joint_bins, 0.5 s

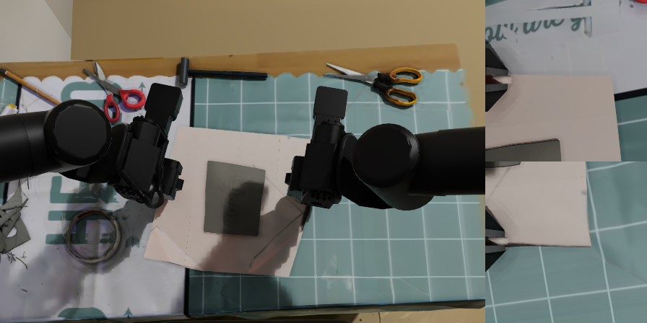R joints 90 -145 -58 -113 -163 -4 -60, 346 -88 15, 0 0 -100, -19 -98 0, 9. L joints 88 136 59 -106 146 31 54, 355 160 15, 0 0 -100, -22 -97 0, 9. Camera 160 9 872, 27 2 -96, -1 -100 -2

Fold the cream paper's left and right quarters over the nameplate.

121 133 124 119 123 128 122 0 120 125 130 124 140 134 135 0
